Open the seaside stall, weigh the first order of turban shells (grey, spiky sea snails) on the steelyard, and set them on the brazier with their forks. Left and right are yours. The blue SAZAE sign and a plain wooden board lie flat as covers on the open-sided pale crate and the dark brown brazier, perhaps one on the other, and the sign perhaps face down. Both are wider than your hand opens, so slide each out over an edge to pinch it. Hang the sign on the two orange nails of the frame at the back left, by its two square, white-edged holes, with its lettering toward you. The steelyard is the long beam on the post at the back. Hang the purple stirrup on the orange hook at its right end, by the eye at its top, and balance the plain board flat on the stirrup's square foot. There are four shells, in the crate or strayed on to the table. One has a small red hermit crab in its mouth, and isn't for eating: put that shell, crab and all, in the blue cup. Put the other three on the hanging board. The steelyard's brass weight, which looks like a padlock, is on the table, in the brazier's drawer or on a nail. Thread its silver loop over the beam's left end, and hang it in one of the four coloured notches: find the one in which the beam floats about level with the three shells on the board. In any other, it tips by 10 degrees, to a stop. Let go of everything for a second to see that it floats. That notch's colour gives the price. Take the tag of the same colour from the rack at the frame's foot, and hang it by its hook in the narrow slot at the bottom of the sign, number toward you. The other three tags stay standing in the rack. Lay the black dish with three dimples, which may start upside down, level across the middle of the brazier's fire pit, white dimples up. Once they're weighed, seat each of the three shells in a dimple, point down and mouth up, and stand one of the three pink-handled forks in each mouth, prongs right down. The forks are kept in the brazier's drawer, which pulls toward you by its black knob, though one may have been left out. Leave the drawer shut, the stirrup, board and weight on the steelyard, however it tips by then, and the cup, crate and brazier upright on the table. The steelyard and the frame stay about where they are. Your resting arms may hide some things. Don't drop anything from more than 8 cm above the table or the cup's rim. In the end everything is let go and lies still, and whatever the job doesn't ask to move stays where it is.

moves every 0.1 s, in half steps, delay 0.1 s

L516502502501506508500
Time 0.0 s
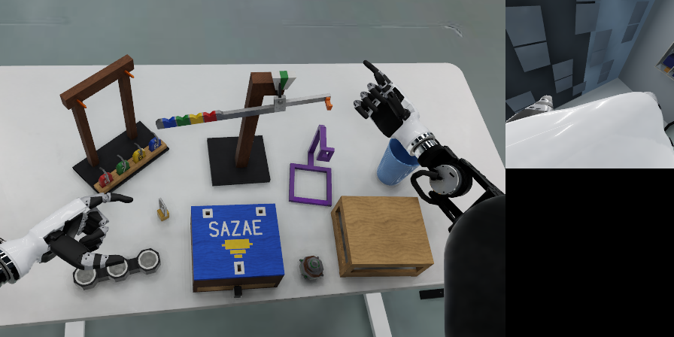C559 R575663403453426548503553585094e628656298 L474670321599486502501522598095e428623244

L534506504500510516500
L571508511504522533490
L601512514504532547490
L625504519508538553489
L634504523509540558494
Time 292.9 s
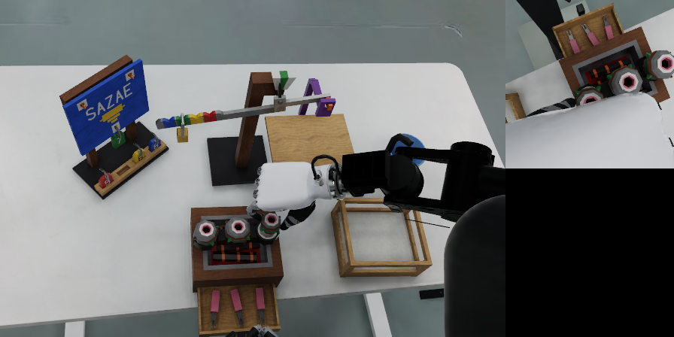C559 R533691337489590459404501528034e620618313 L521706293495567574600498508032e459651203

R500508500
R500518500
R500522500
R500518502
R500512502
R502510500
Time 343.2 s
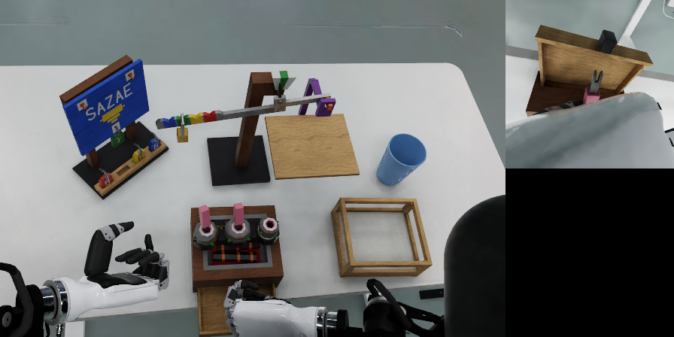C559 R525703307483583553408506461013e627674273 L477672323513525596569568473027e429603238

R538428519566492508492e564466502
R513404540568498518492e539474509
R502398551568500522492
R495394554566500524492
R495398556566502522492
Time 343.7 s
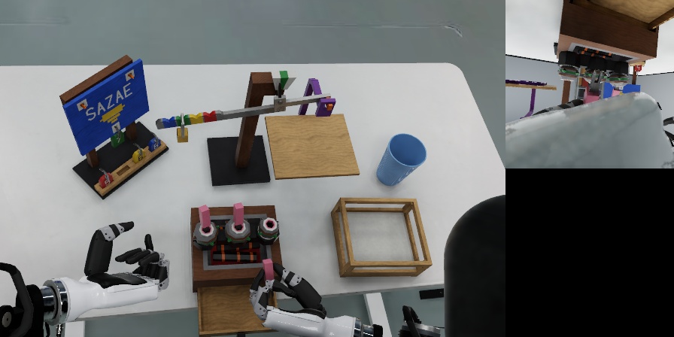C559 R529678317473534590407514466013e638669274 L477672323513525596569568473027e429603238

R499420560567500516492
R500440563565500510492
R508498567559500493492
R514542568557500481492
R516552552539500479492
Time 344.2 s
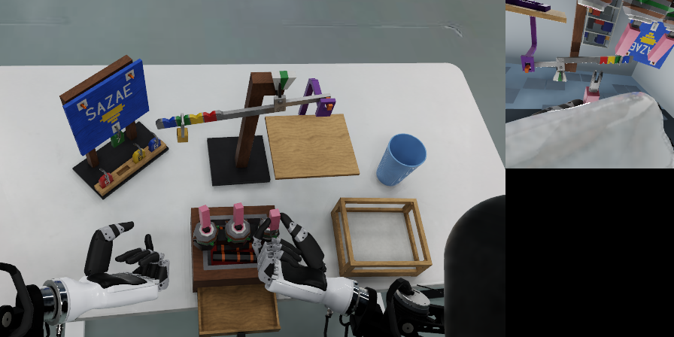C559 R531670332471479593407529478013e636667280 L477672323513525596569568473027e429603238

R508536531524500485492
R501514512511500493492
R498504504
R496498498
R499498496
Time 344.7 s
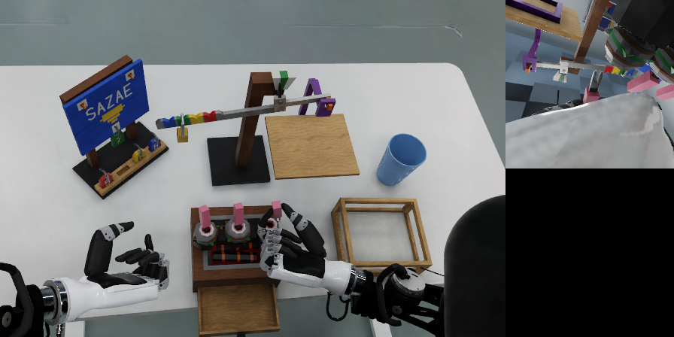C559 R532674336470472591409538482013e634667282 L477672323513525596569568473027e429603238

R498500498
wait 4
R498498500499500512492
R500498500497504524492
R500500502496506530492
R500502502494506530492
R500502502496504516492
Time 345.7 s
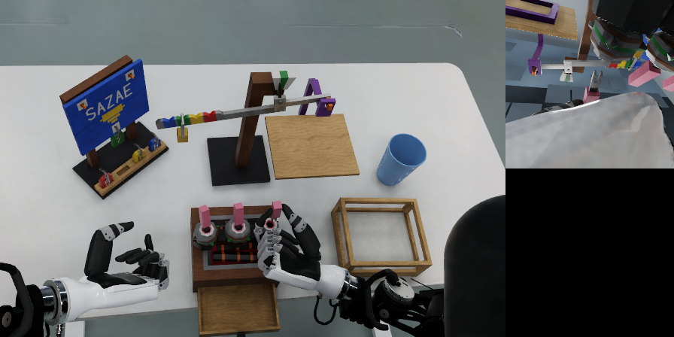C559 R532674336476469592404522483013e630670280 L477672323513525596569568473027e429603238

hold
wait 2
R502502502
R500506502
R500508502500498500492
R502510502
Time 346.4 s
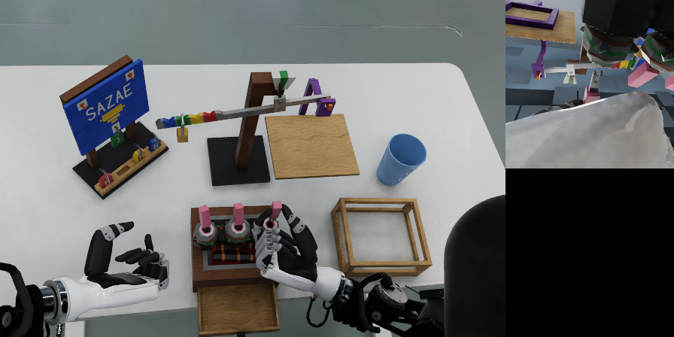C559 R532675336478469593403517483013e628672279 L477672323513525596569568473027e429603238

R502512502
R500512502
R500512500e495496511
R500512500e495496511
R498512500
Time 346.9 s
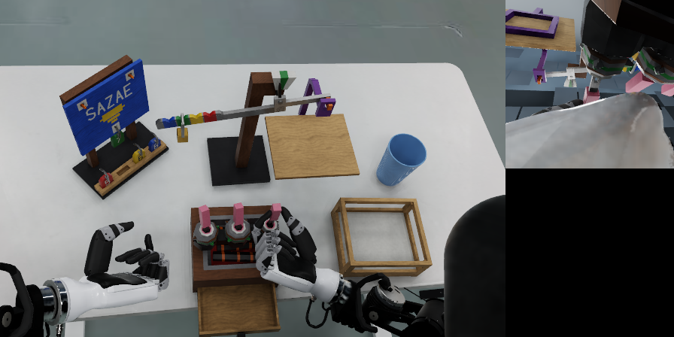C559 R532678336478469592403517483013e626672280 L477672323513525596569568473027e429603238

R500512500
R500514498
R500516500
R500514500
R500506500
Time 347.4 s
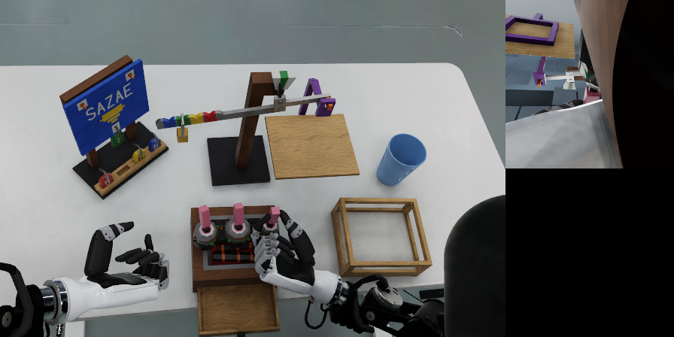C559 R533681337478469592403517483013e625672280 L477672323513525596569568473027e429603238

Re499496510
Re499494510
hold
hold
hold
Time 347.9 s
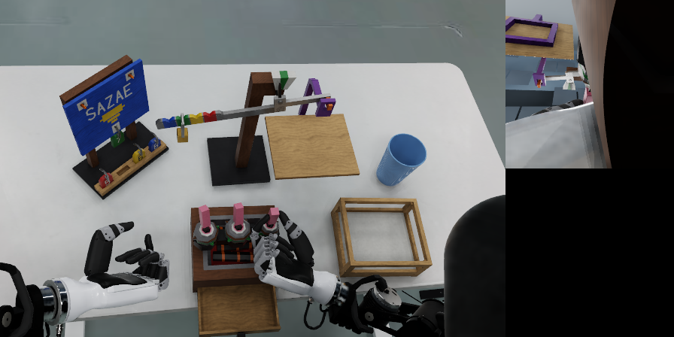C559 R532681336478469592403517483013e625672281 L477672323513525596569568473027e429603238

hold
hold
hold
hold
R500500500502500500514
R500500500502500500510
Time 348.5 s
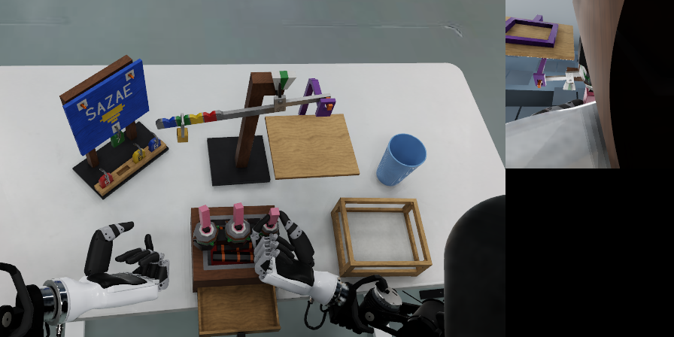C559 R533682336478469592403517483013e625672281 L477672323513525596569568473027e429603238

R498500500500500500506
R496498498
R496498498
hold
R500500498500500500506
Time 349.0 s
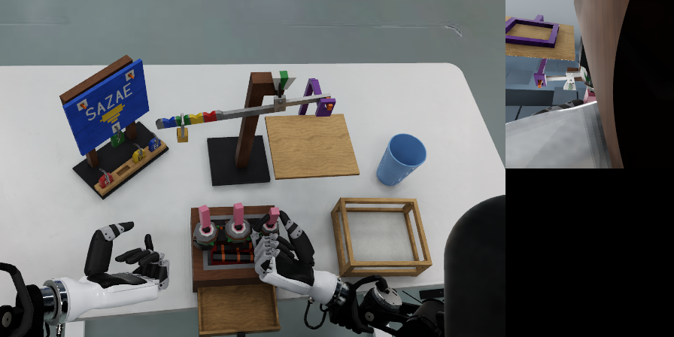C559 R533682337478469592403517483014e625672281 L477672323513525596569568473027e429603238

R500500500500500500506
hold
hold
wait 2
R500500500500500500510
R500500500500500500510
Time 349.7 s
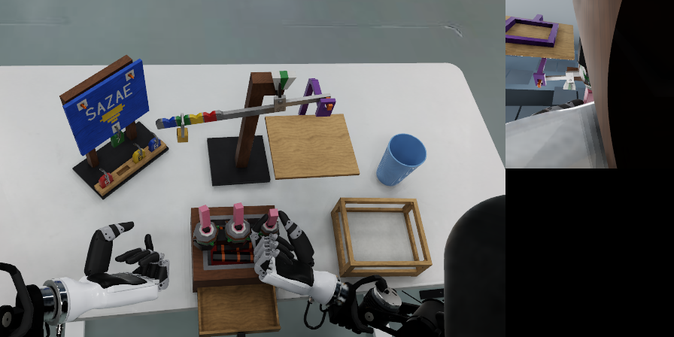C559 R532681336478468592403517483018e625672281 L477672323513525596569568473027e429603238

R500500500500500500507
hold
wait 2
R504506486
R509510473
R513516459
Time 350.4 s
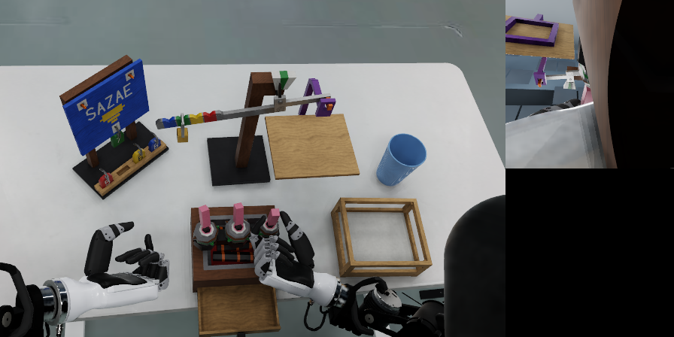C559 R533682335478468592403517483024e625672280 L477672323513525596569568473027e429603238

R518518454
R513514463
R509510477
R505504489
R503504494e503496508
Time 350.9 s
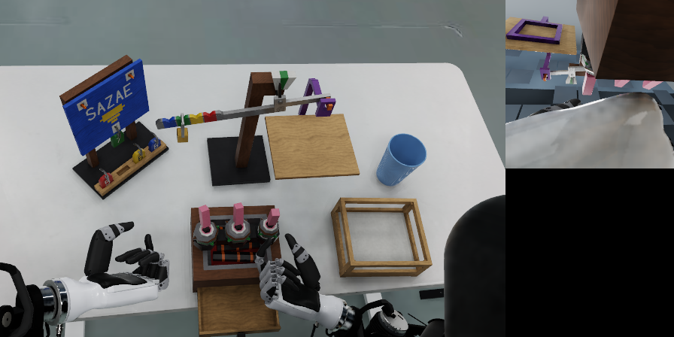C559 R535685326478468592403517483024e628673276 L477672323513525596569568473027e429603238

R502500500e503494510
hold
hold
hold
hold
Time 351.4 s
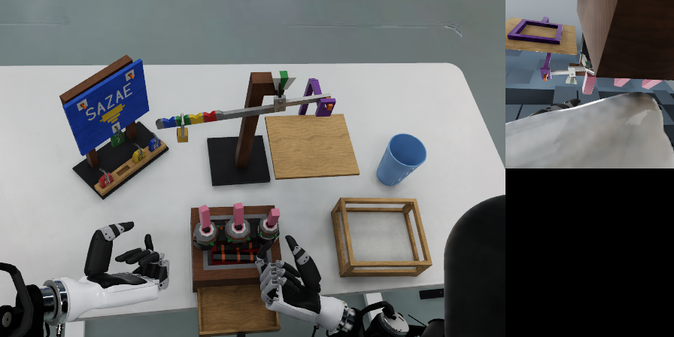C559 R536685326478468592403517483024e628673277 L477672323513525596569568473027e429604238

hold
L511508491
L521516480
L546536457
L566550442
L583556430
L587558428
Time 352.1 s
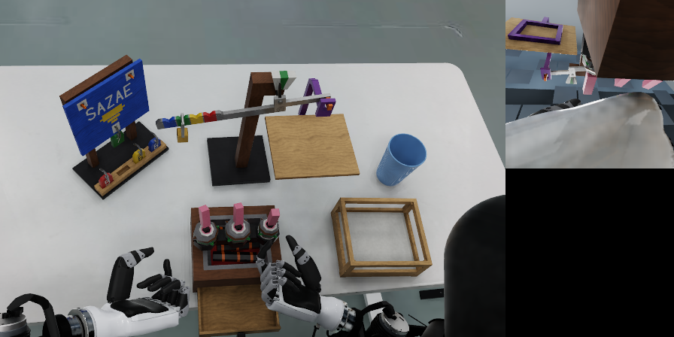C559 R536685326478468592403517483024e628673277 L486680314513525596567569473027e429609235

L591558429501498494500
L591554433501498494500
L591552435501496494500
L588554436501496494500
L575558447501496492500
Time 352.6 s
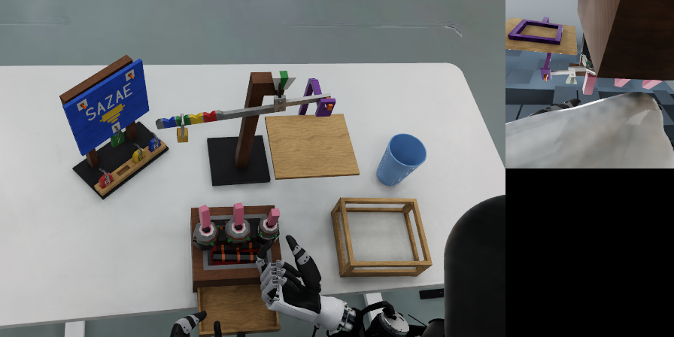C559 R536685326478468592403517483024e628673277 L508696295514525596566570472027e433631224

L559566459501496494500
L531556480
L510542497
L501522504
L504506502
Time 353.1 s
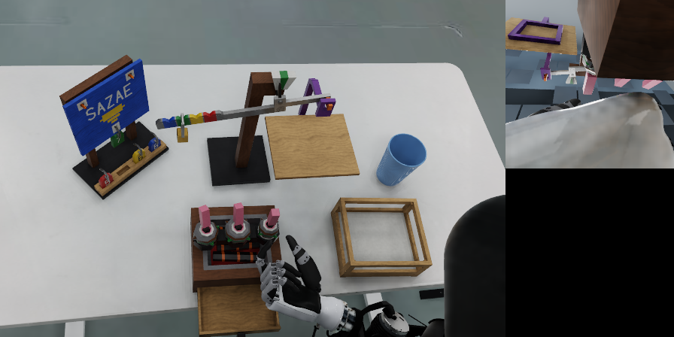C559 R536685326478468592403517483024e628673277 L517709288513525596568568473027e442645217

L504498502
hold
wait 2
L499512506
L499524510
L498520518
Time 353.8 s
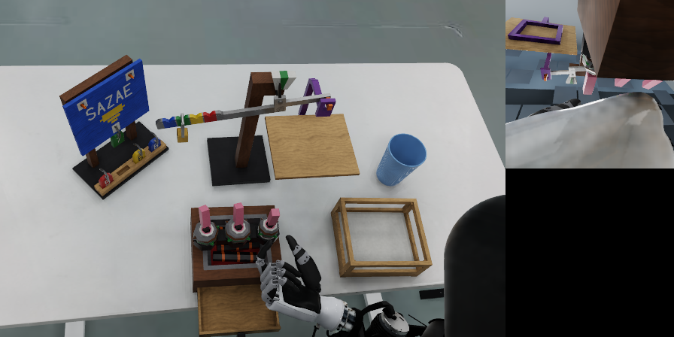C559 R536685326478468592403517483024e628673277 L517711288513525596568568473027e442646218

L499510522
L498504536
L496502548
L497498558
L496498562
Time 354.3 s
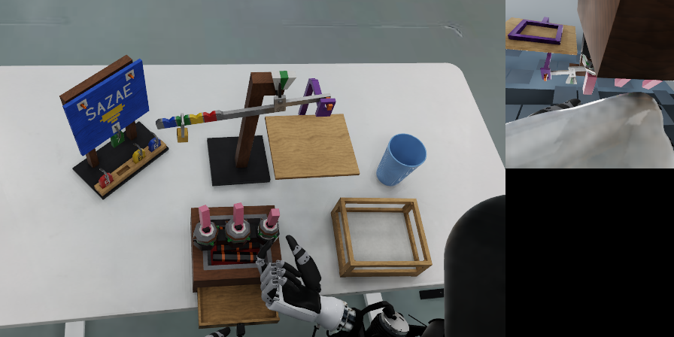C559 R536685326478468592403517483024e628673277 L517714296513525596569568473027e443651222

L494498564
L494496564
L496496546
L498496530
L500500518
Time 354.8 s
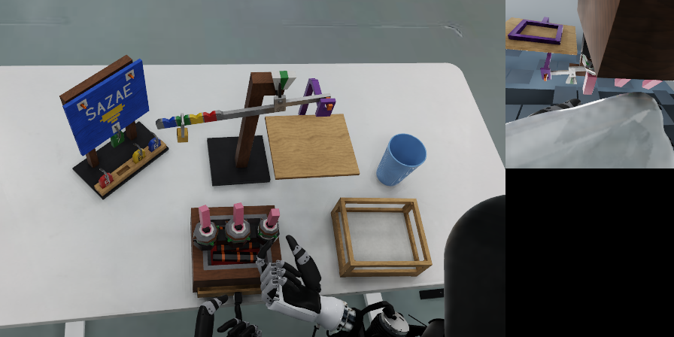C559 R536685326478468592403517483024e628673277 L516713309513525596568568473027e444655229

L500500516
L499500508
L500498502
L500488484
L502478468
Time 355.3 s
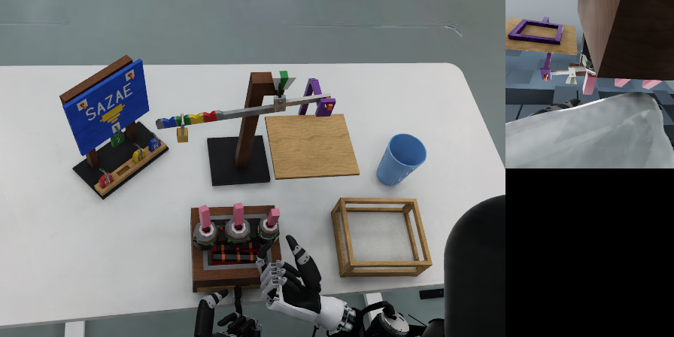C559 R536685326478468592403517483024e628673277 L516713311513524596569568474027e444656230

L500466464
L500456468
L499462478
L498478484
L497492492
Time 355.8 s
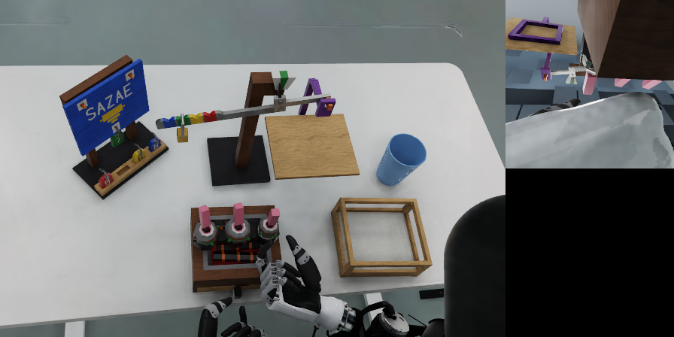C559 R536685326478468592403517483024e628673277 L517704305513524596569568474027e441650226

L499500494
L499502496
hold
hold
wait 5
R500486500500500500520 L498500502500500502519
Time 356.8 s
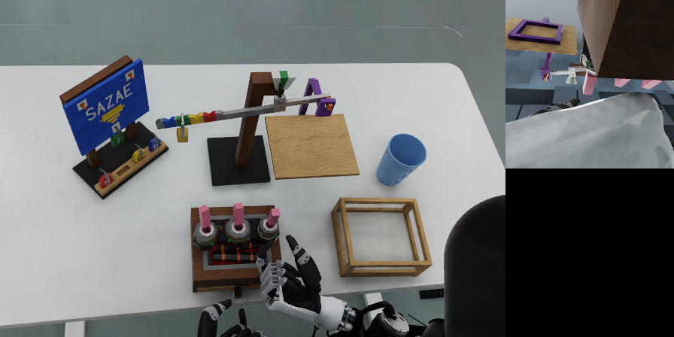C559 R536685326478468592403517483024e629672277 L516703304513524596569568473027e441649225

R500470500500500500520 L500500502500500500519
R500462500502498500530 L500500500500500500532
R500462498502498500522 L500500500500500500525
R500478500500500500512 L500500502500500500513
R500492500
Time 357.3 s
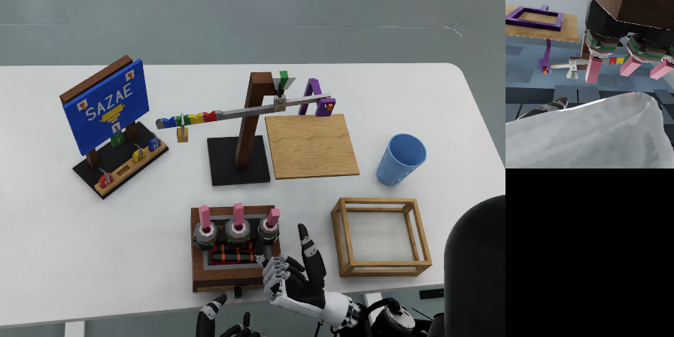C559 R536677326478468592403517483060e632670278 L516703304513525596568568473060e441649225

hold
hold
hold
hold
hold
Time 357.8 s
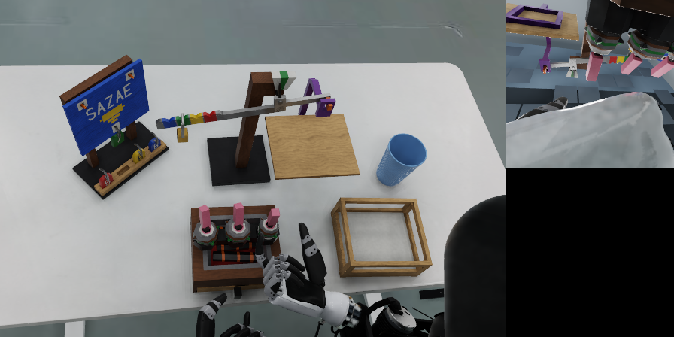C559 R536678326478468592403517483060e632670278 L516703304513525596568568473060e441649225

hold
hold
hold
hold
hold
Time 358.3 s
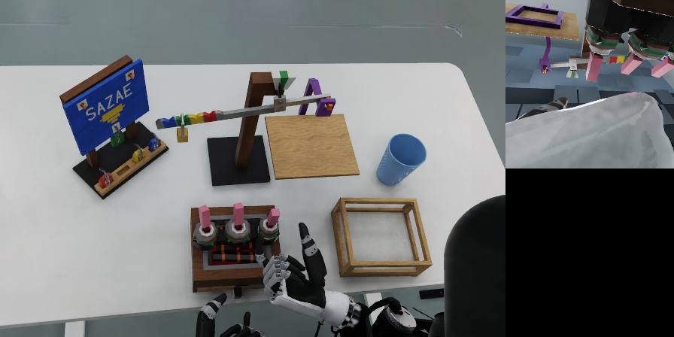C559 R536677326478468592403517483060e632670278 L516703304513525596568568473060e441649225

hold
hold
hold
hold
hold
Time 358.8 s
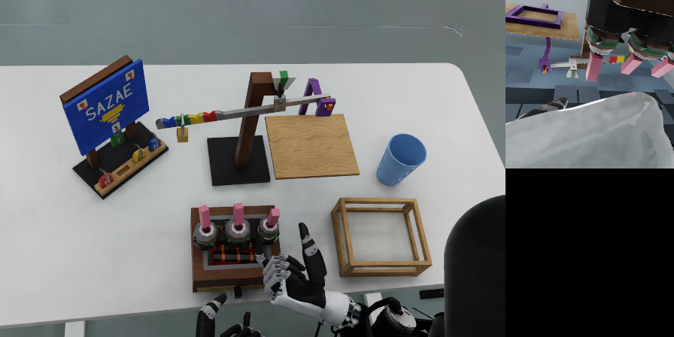C559 R536677326478468592403517483060e632670278 L516703304513525596568568473060e441649225

done
